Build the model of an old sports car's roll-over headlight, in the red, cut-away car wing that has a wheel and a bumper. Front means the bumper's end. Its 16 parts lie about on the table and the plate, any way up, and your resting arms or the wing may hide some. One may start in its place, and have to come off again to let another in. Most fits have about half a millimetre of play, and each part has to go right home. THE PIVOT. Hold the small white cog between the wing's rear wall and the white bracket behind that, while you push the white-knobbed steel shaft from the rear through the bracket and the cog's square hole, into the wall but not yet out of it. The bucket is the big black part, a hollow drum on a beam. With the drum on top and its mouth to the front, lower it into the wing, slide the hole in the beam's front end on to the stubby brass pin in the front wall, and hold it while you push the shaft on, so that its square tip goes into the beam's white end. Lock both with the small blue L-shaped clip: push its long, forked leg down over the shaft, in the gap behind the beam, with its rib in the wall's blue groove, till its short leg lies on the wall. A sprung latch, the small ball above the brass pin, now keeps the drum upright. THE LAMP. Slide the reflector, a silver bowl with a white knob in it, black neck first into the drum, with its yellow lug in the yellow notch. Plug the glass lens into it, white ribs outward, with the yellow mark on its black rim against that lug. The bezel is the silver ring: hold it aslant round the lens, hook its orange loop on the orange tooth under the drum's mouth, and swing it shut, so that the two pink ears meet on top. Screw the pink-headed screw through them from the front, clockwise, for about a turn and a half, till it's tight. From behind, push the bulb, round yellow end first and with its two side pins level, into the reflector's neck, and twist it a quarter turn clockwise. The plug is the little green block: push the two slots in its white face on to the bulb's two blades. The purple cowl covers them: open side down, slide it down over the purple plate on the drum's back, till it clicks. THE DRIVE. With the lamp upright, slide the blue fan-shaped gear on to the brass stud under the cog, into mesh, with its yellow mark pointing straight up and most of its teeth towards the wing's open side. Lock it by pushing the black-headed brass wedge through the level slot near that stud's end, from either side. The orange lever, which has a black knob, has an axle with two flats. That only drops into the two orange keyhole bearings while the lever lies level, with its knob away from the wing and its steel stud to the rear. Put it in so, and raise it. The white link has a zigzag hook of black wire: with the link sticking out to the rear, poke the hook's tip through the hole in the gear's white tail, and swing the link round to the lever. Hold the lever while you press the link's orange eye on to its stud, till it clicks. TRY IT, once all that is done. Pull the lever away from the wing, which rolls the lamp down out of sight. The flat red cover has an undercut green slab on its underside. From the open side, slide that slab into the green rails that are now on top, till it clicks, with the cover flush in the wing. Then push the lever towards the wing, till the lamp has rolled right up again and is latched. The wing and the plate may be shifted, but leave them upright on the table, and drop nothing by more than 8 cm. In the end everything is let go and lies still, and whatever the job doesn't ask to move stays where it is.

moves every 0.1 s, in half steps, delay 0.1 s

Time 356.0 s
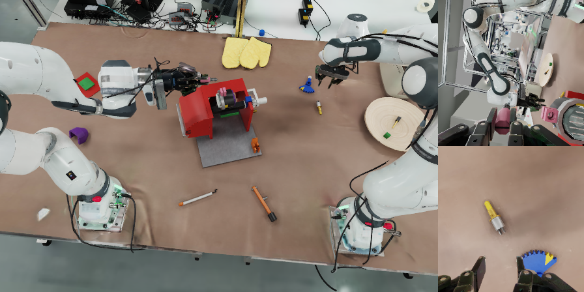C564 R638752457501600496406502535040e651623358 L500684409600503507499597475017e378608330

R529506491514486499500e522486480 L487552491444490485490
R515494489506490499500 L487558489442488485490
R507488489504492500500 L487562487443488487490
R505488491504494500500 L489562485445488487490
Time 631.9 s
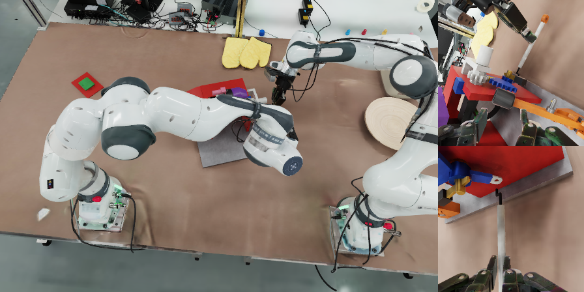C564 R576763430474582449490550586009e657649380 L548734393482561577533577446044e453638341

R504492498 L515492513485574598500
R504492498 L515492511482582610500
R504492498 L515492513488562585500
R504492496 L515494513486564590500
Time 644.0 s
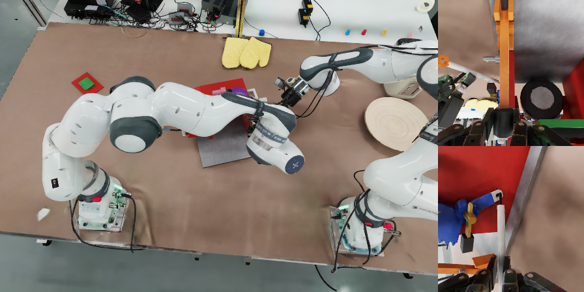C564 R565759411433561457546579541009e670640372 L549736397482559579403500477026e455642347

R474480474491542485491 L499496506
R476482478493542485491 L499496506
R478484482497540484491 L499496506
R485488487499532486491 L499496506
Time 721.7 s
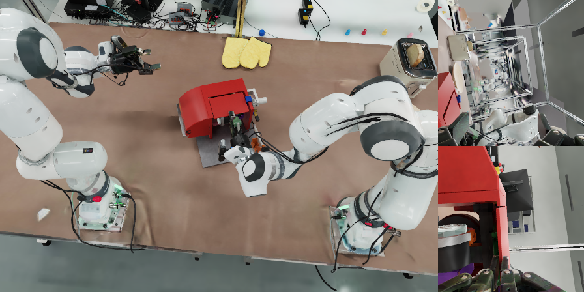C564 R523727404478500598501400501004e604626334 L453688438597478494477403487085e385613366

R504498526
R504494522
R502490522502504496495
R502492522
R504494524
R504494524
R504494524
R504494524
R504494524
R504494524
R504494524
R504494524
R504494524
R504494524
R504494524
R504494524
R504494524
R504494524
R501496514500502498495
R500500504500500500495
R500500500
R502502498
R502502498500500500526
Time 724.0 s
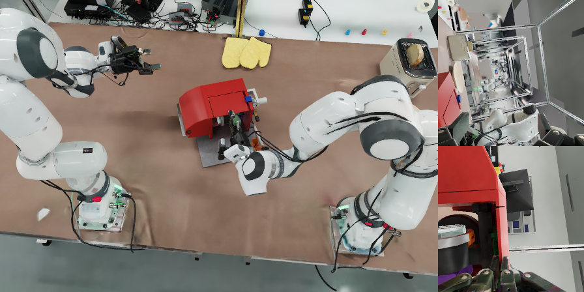C564 R523727405478501598501400501004e604626334 L453688438597478494477403487085e385613366

R502502498500500500526
R502502498500500500526
R500500496500500500516
R495498492
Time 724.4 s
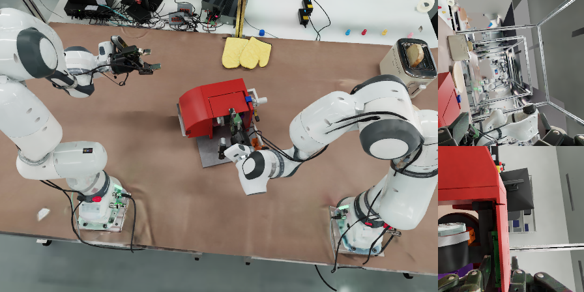C564 R524727406479501598501400501030e604627334 L453688438597478494477403487085e385613366

R495498490
R495498490
R495498490
R495496490
R495496490
R495496490
R495496490
R495496490
R495496492
R500496482
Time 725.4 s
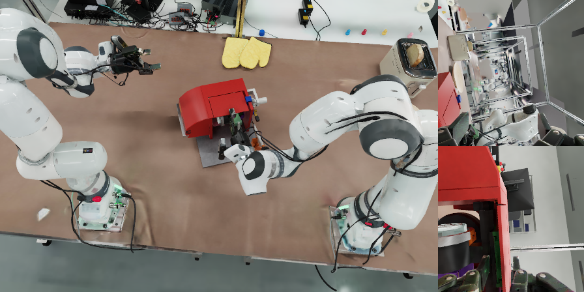C564 R523728405478501598501400501030e604627334 L453688438597478494477403487085e385613366

R505496471
R513496447
R523496424
R533496407503502492515
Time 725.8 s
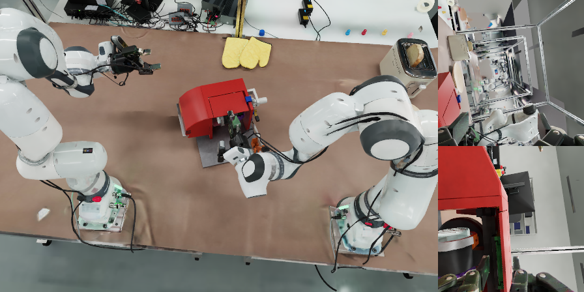C564 R522728401476502597501400502030e604627333 L453688438597478494477403487085e385613366

R539492398506502481515
R543488400511502467515
R545484405514502455500
R548480411515504446500
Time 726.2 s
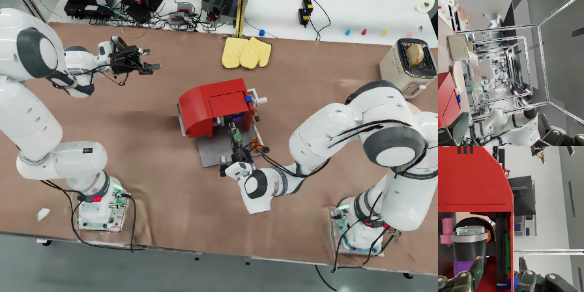C564 R523730387475502597493400501045e602626329 L453688438597478494477403487085e385613366

R548478415517502442500
R551478419517502440500
R553476421517502440500
R557478426517502440500
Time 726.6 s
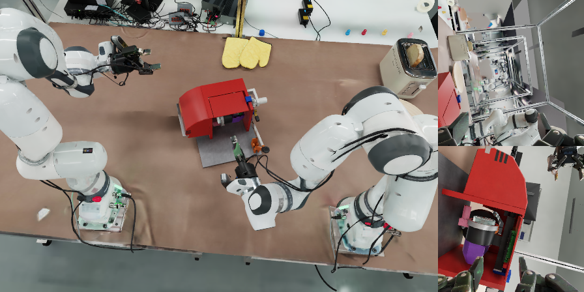C564 R527732372476504597464407495045e601626324 L453688438597478494477403487085e385613366

R560478428517500442500
R562478436519500442500
R565478440519500440500
R565480448519500440500
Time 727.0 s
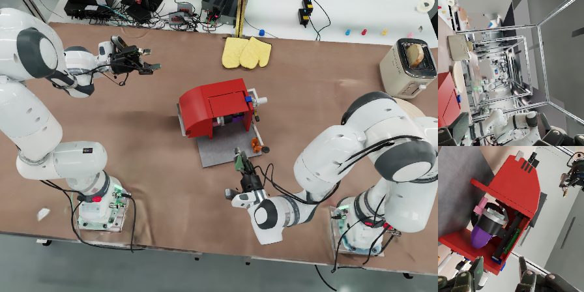C564 R531733363475504597443418489045e601625321 L453688438597478494477403487085e385613366

R566480452517500440500
R569480461517500442500
R571480467519500442500
R574480477519500442500
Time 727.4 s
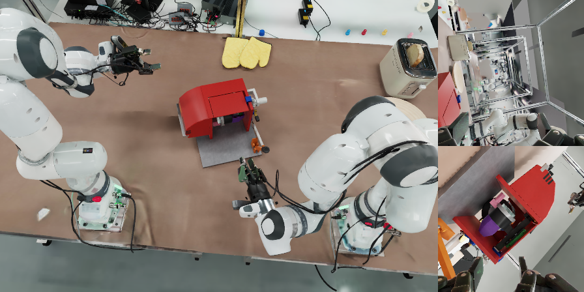C564 R538735355475506597421440483045e601625317 L453688438597478494477403487085e385613366

R577480483519500440500
R578482493519500440500
R578480501519500442500
R565476504516500456500
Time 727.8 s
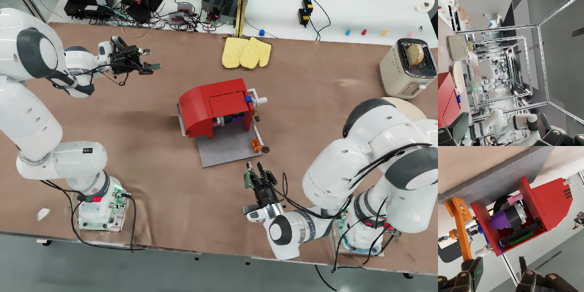C564 R545737352476507597410462480045e602624316 L453688438597478494477403487085e385613366

R561474510515500462500
R557474513513502465500
R555474513513502467500
R551474513511502469500
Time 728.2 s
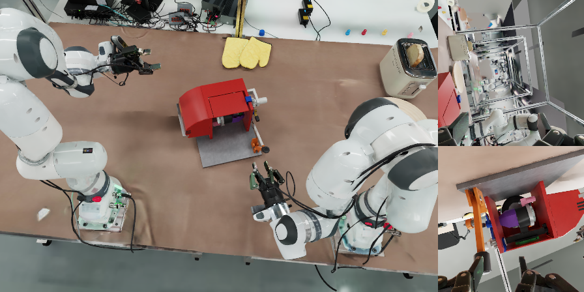C564 R551739353476507597404482477045e602623316 L453688438597478494477403487085e385613366

R548474516510502475500
R544474518510502477500
R544474520508502479500
R542476522508504479500
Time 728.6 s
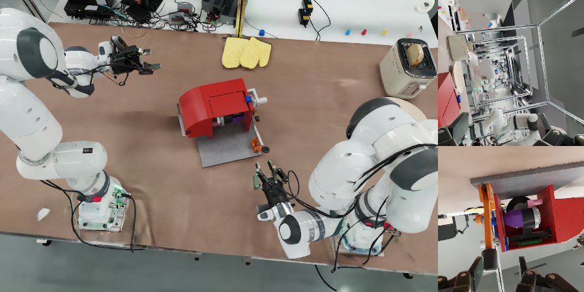C564 R554739354475506597403490476045e603623315 L453688438597478494477403487085e385613366

R540476522506504481500
R534476519506504483500
R530476517505504487500
R527476514503504492500
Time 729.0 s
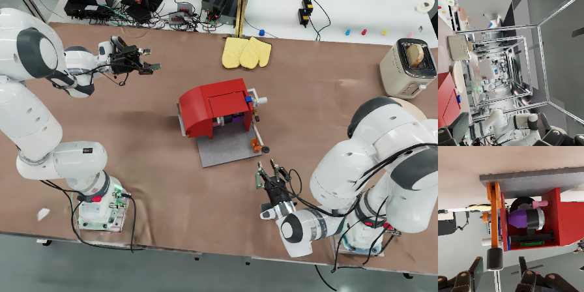C564 R556739355476506597403497476045e603623316 L453688438597478494477403487085e385613366

R525476514503504492500
R525476514503504492500
R525476514503504492500
R525476514503504494500
R525476514503504494500
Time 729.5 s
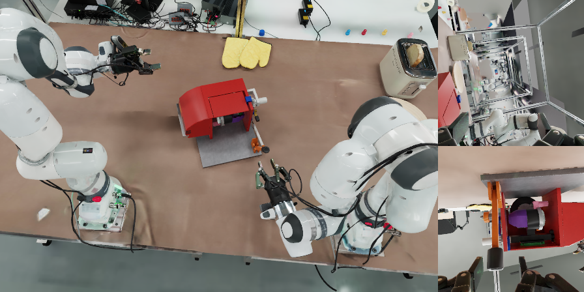C564 R556739355476506597403497476045e604623316 L453688438597478494477403487085e385613366

R521478512
R517480508
R517482508
R515482509
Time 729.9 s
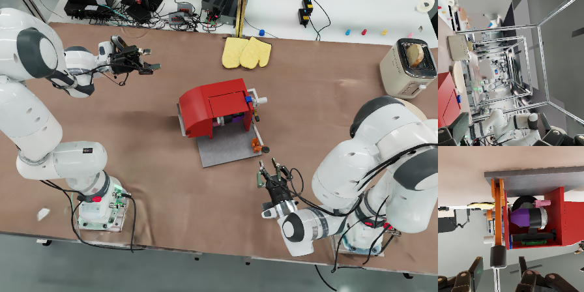C564 R557738356476505597403498476045e605622315 L453688438597478494477403487085e385613366

R515484509
R515484509
R515484509
R515484507
R515484507
R513484507
R511486505
R511488505
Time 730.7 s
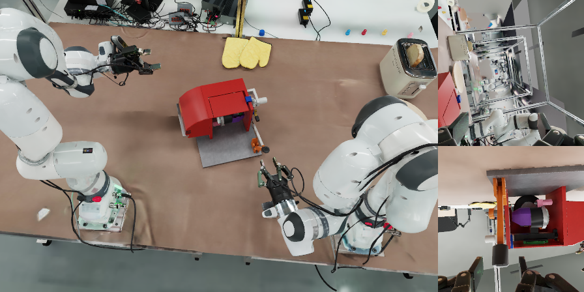C564 R558737356477505597403499477045e605621315 L453688438597478494477403487085e385613366

R509488505
R509488505
R506490503
R506492503
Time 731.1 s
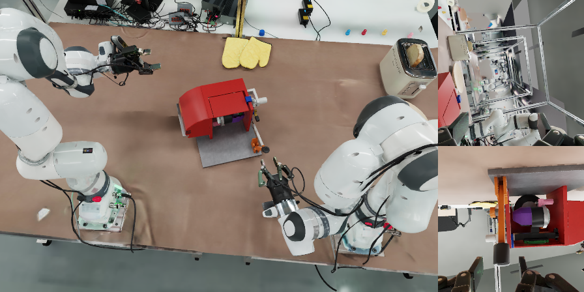C564 R558737356477505597403499477045e606621315 L453688438597478494477403487085e385613366

R506492503
R506494501
R504494502
R504494502
R504494502
R504494502
R504494502
R504494502
R502494502
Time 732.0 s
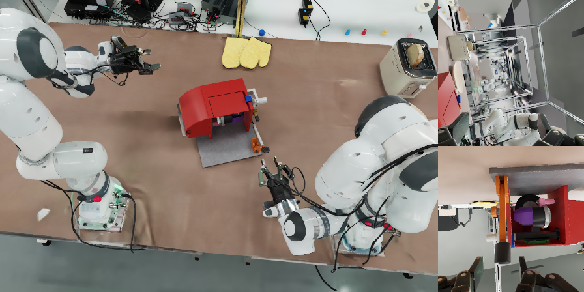C564 R559737356478505597403500478045e606620314 L453688438597478494477403487085e385613366

R502496502
hold
hold
hold
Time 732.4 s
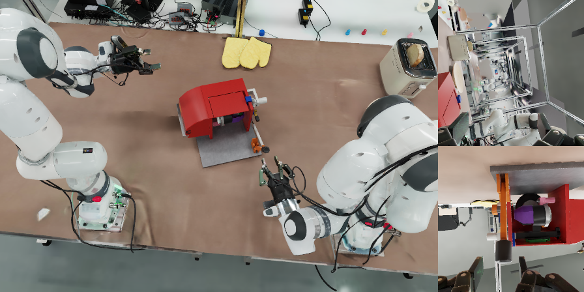C564 R559736357478505597403500478045e607620314 L453688438597478494477403487085e385613366

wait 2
R497502508
R494504519
R489506533
R484508540
R479506536
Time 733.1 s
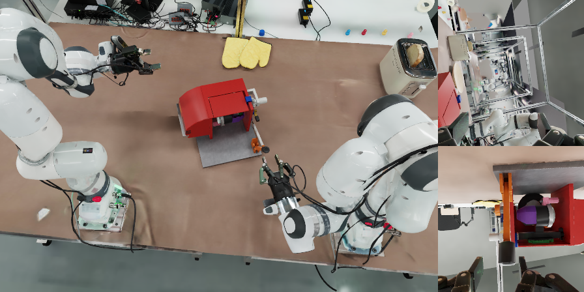C564 R560736359479505598402500479045e607620315 L453688438597478494477403487085e385613366

R477506534
R476504526
R476504522
R476502520
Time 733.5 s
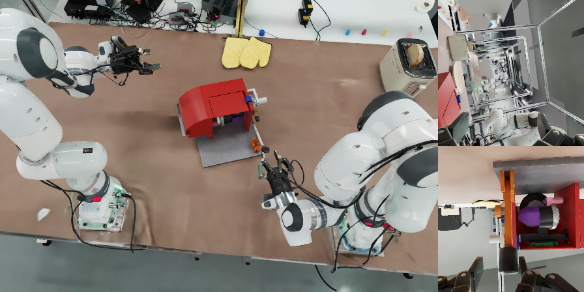C564 R560737364480505598402500480045e608620317 L453688438597478494477403487085e385613366

R476502520
R476502520
R476502520
R477502514
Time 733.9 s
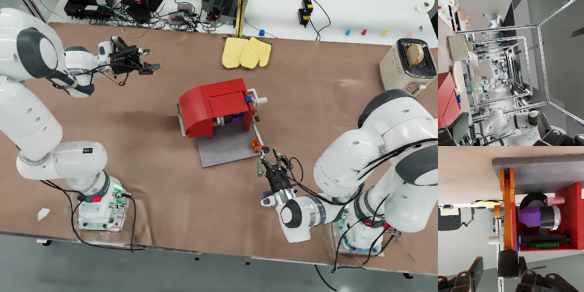C564 R559737367480505598402500480045e608620318 L453688438597478494477403487085e385613366

R479502510
R478502506
R478502504
R478502502
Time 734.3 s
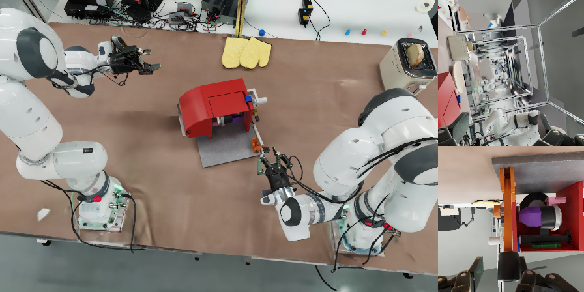C564 R559737368480505598402500480045e608620318 L453688438597478494477403487085e385613366

R478502502
R484502503
R486502503
R486504503
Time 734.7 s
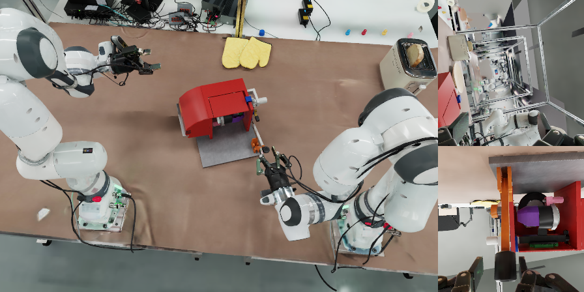C564 R558737368479505598402500479045e608620318 L453688438597478494477403487085e385613366

R486504503
R486504503
R488504501
R488504501
R490504501
R490504501
R490504501
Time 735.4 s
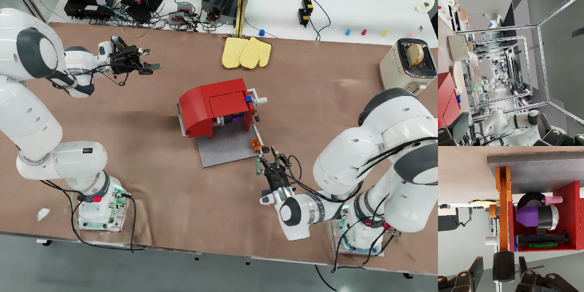C564 R557737368478505597402500478045e608620319 L453688438597478494477403487085e385613366

R492504503
R496504502
R500506500
R500506500
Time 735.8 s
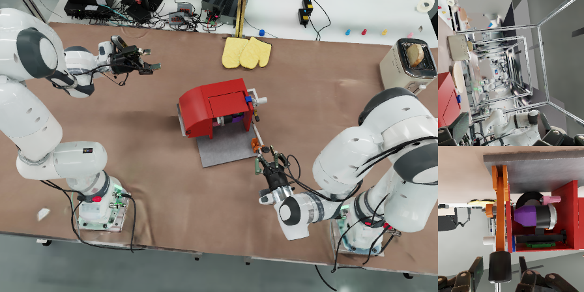C564 R556737368478505597403500478045e608620319 L453688438597478494477403487085e385613366

R500506498
R500506498
R500506498
R500506498
R500506498
R500506498
R500506498
R500506498500500500460
R500506498500500500460
R500500504498500498460
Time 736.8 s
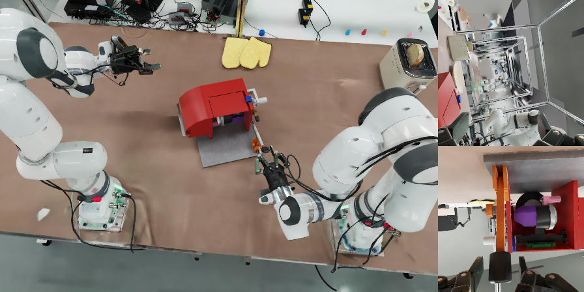C564 R556737368478505597403500478030e608620319 L453688438597478494477403487085e385613366

R499494510494500499469
R494488525486500495474
R492482541475500494473
R489480557467500493473
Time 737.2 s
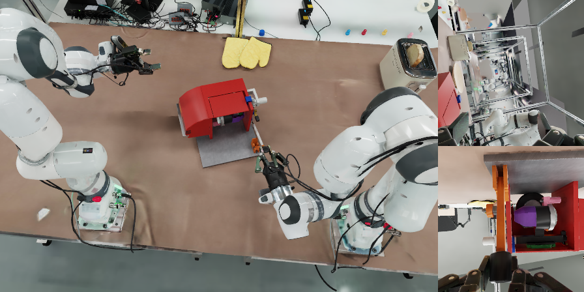C564 R556736369478507597402501478026e611618318 L453688438597478494477403487085e385613366

R488480567461498496490
R489484571461498496490
R489488571463496495490
R488494569463498495490
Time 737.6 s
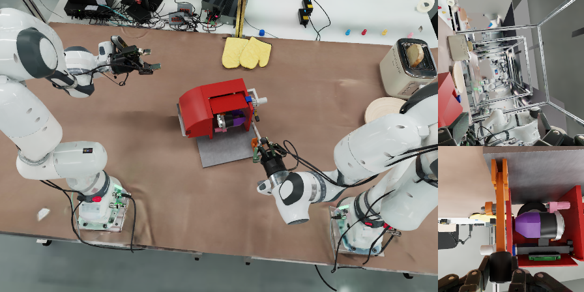C564 R554733377479525595402502478026e625611315 L453688438597478494477403487085e385613366

R490500567465498495490
R488504569465500495490
R487508572465502495490
R487512576465502495490
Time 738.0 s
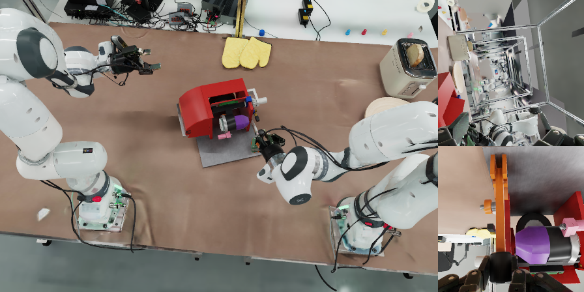C564 R552733385479542588403501476026e634609313 L453688438597478494477403487085e385613366

R485516578465502493490
R485522578469504495490
R485526576471504495490
R485528574475506494490
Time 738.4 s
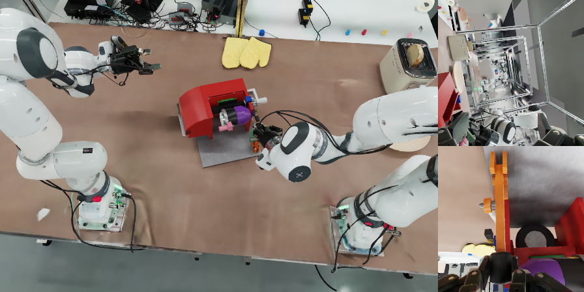C564 R550734392479557579403500474027e636608315 L453688438597478494477403487085e385613366

R485530572477508494490
R486526562484508496490
R487526555487508495490
R489524551487508495490
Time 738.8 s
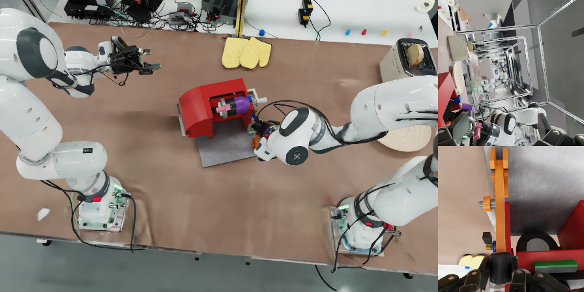C564 R549736399480566573403500474027e635609320 L453688438597478494477403487085e385613366

R490520541490508497490
R493516533492506497490
R494510525496506498490
R496508518498506498490
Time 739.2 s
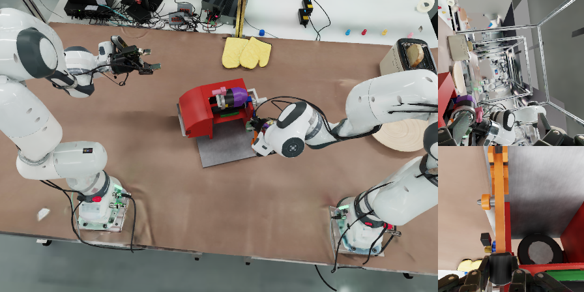C564 R548738402482568571403500475027e633610323 L453688438597478494477403487085e385613366

R497504510
R498502504500506500490
R500500500
R501498494
R501494490
R501494490
R503494488
R503492486
R503492486
R503492486
R503492486
R503494486
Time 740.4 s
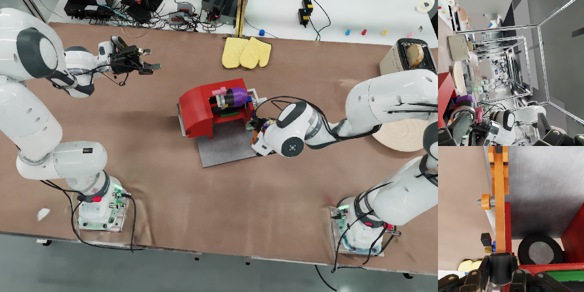C564 R549738402482569571403500475027e633610323 L453688438597478494477403487085e385613366

R503494486
R503494486
R503494488
R503494488
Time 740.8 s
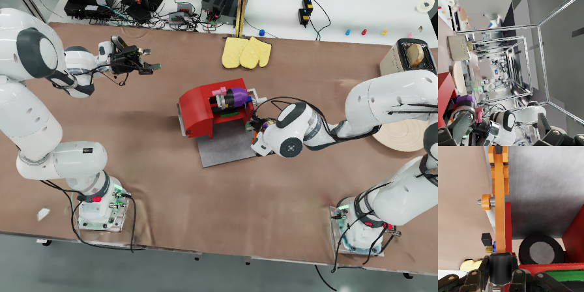C564 R549738401483568571403501476026e633610323 L453688438597478494477403487085e385613366

R503494488
R503494488
R503494488
R501494488
R501496490
R499498492
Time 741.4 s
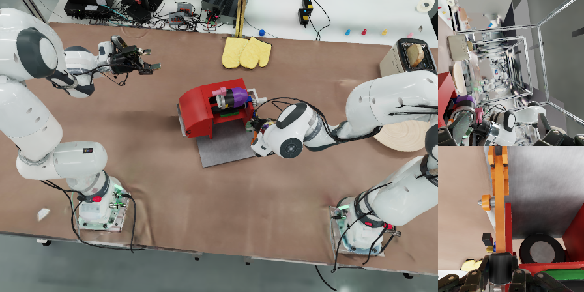C564 R549737400484568571403501477026e633610322 L453688438597478494477403487085e385613366

R500498496
hold
hold
R500500498502500502523
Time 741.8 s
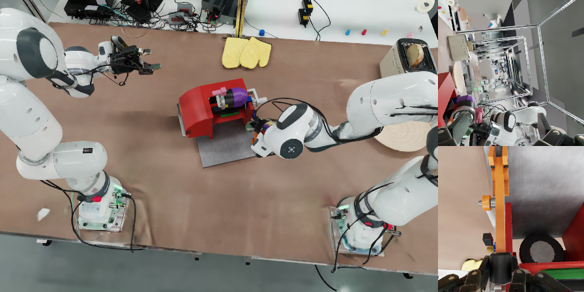C564 R549737400484568571403501477026e633610322 L453688438597478494477403487085e385613366

R500500498502500502523
R500500498502500502523
R500500500500500502518
R501498506502502502506
